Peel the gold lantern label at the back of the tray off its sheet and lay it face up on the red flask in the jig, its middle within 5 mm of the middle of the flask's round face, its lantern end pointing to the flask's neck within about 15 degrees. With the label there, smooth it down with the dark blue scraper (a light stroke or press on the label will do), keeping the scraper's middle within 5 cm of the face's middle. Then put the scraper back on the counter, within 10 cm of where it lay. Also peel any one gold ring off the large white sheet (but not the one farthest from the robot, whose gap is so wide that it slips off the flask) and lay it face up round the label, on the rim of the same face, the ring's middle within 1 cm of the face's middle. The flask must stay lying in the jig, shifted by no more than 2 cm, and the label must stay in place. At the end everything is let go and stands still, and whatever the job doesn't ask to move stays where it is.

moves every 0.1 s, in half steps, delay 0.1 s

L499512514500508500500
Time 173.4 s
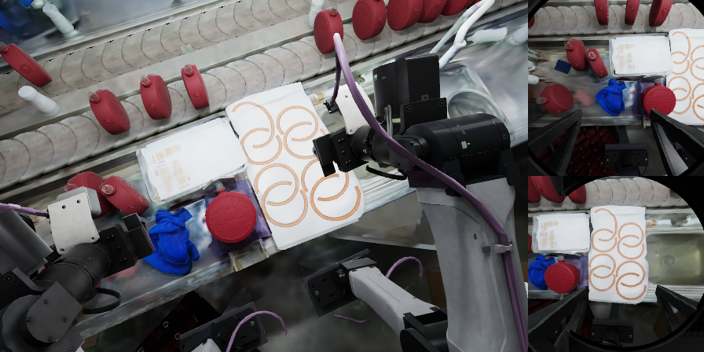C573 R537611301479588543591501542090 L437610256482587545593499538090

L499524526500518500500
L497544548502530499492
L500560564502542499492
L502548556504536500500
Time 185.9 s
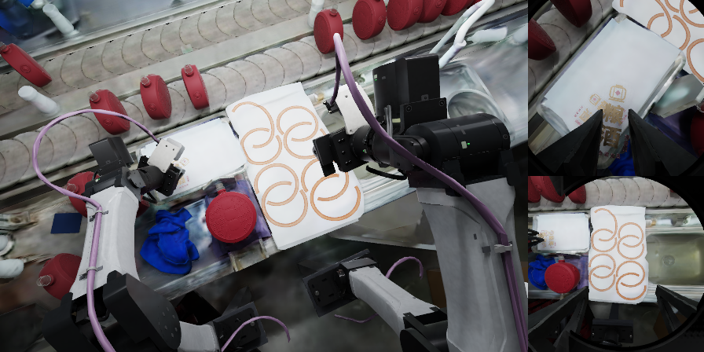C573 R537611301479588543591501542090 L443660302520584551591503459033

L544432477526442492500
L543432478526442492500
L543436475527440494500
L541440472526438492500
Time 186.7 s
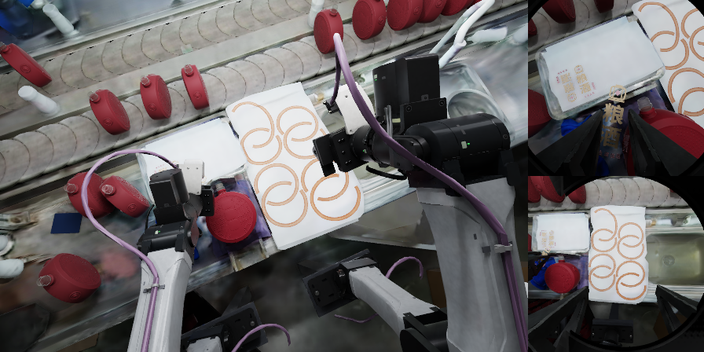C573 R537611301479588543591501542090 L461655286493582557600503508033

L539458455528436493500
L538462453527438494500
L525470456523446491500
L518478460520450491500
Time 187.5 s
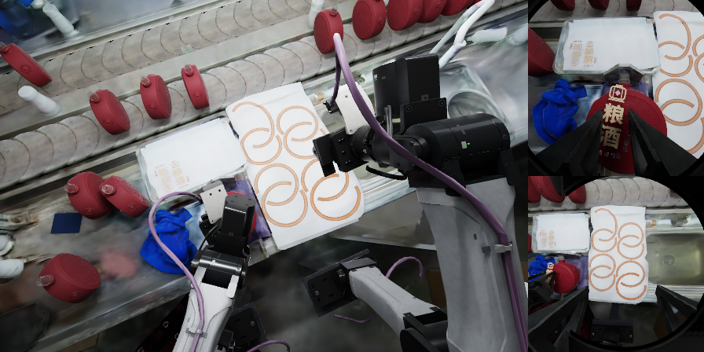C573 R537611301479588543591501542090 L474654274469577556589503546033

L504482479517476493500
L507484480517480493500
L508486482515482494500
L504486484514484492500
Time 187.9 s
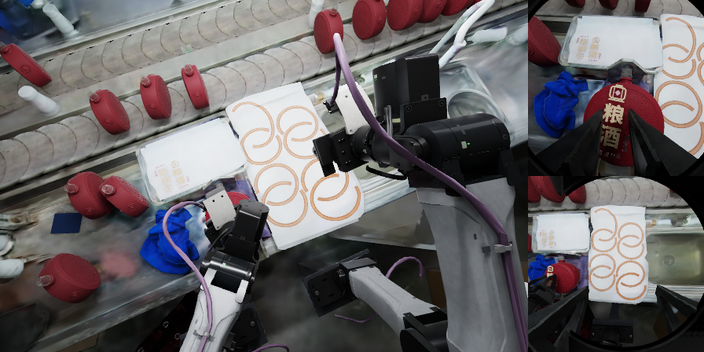C573 R537611301479588543591501542090 L476654272465576555586502552033

L505486485514484492500
L505488485514484492500
L505488488512488493500
L499488491510490494500
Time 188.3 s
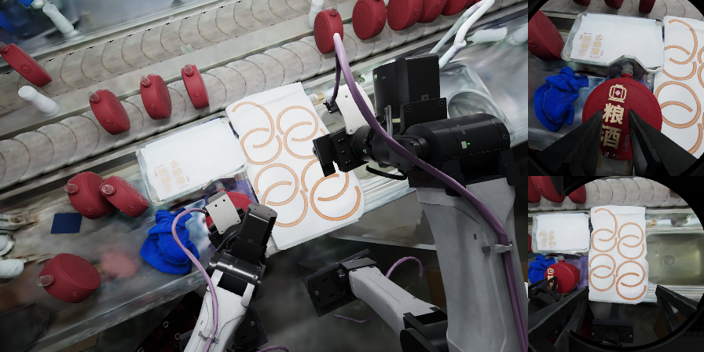C573 R537611301479588543591501542090 L477654270463575555583501555033

L496488493510492494500
L498486497509494495500
L500488496509496495500
L500488496509496495500
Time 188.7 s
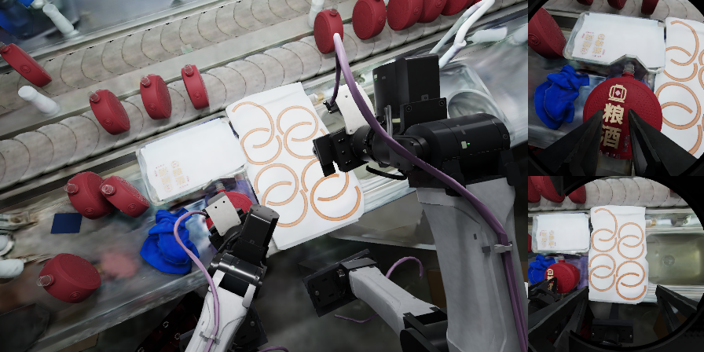C573 R537611301479588543591501542090 L477654270462575554582500557033

L501486497509498495500
L500488500508498498500
L501492502
hold
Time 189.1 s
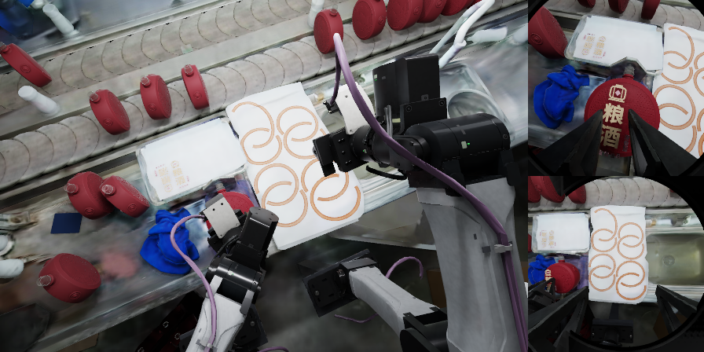C573 R537611301479588543591501542090 L477653269462574556581497558033

hold
hold
hold
L501508506498502501500
L503514510496504500500
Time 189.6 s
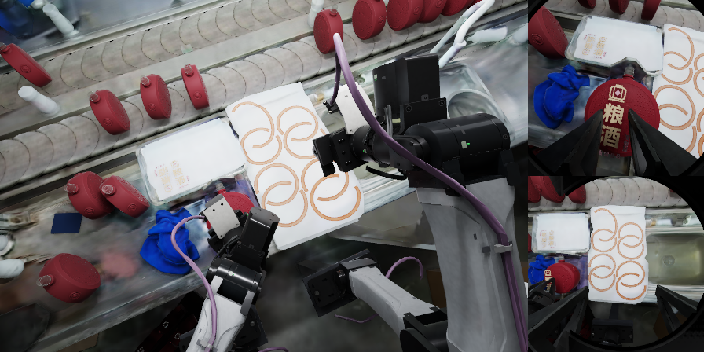C573 R537611301479588543591501542090 L477653269462573557581497558033

L504520511492506502500
L505518509492506502500
L507518508494506501500
L507516508496504500500
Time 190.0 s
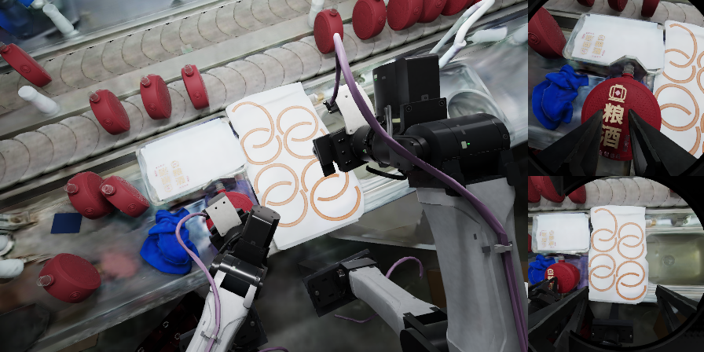C573 R537611301479588543591501542090 L477655270462574555582499558033

L507520508
L507524505
L506518503
L505512504
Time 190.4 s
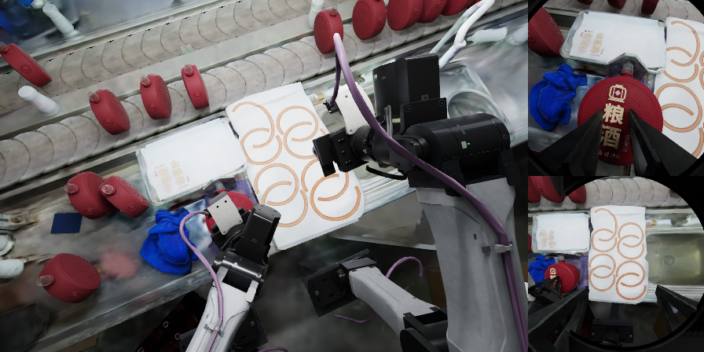C573 R537611301479588543591501542090 L477657271461574555582500558033

L505506504
L504506502
L503508501
L503508501
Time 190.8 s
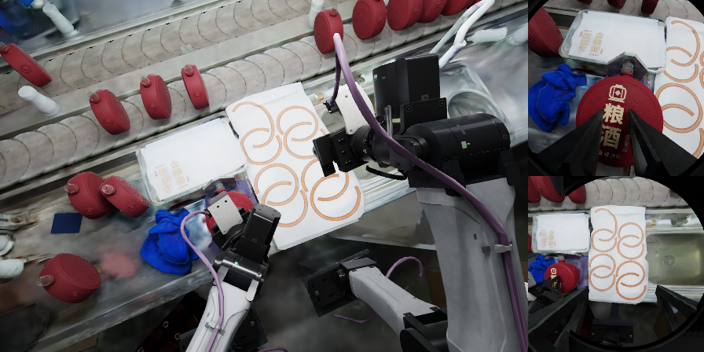C573 R537611301479588543591501542090 L477657271462574555582499558033

L503506501
L503504501
L503502501
hold
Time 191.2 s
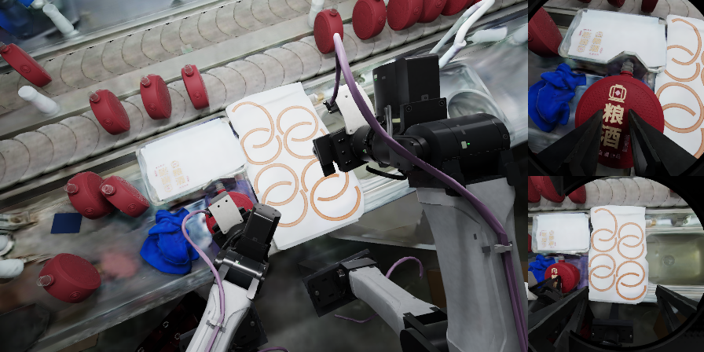C573 R537611301479588543591501542090 L478658271462575555582500557033

hold
hold
hold
hold
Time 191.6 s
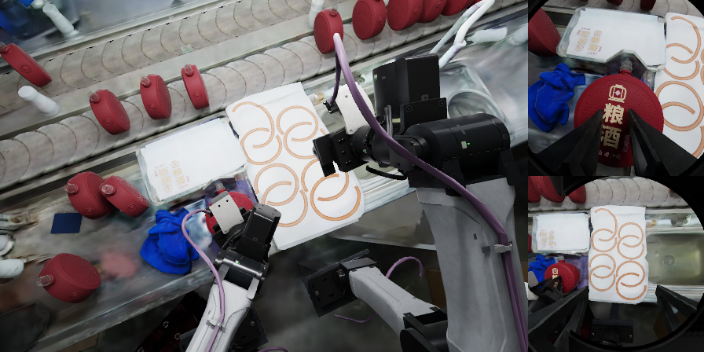C573 R537611301479588543591501542090 L478658271463575555583500556033

L500500500500500500517
L500500500500500500517
L500500500500500500510
hold
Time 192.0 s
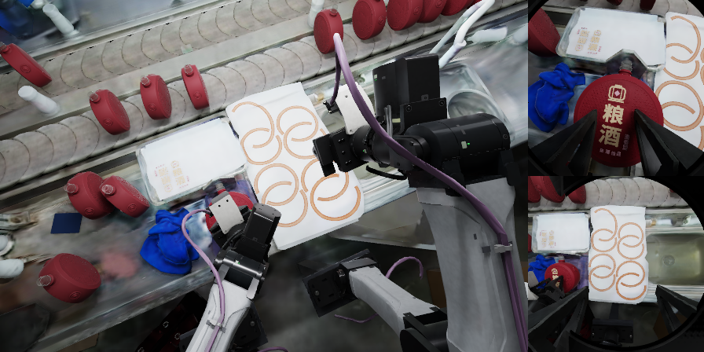C573 R537611301479588543591501542090 L478658271463575554583500556049

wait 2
L500494500
L501488497
L501470495
L502450492
L501450495
L502460496
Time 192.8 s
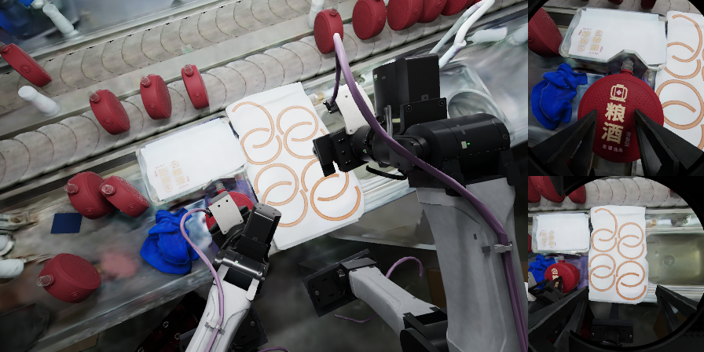C573 R537611301479588543591501542090 L478654271463575554583501556049

L499480494
L499490494
L499488498
L500486500
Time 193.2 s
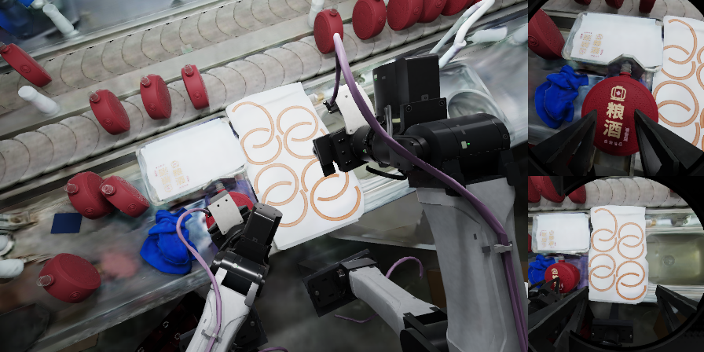C573 R537611301479588543591501542090 L478654270462576553583502556049

L500486500
L501486502
L501490502
L498496501
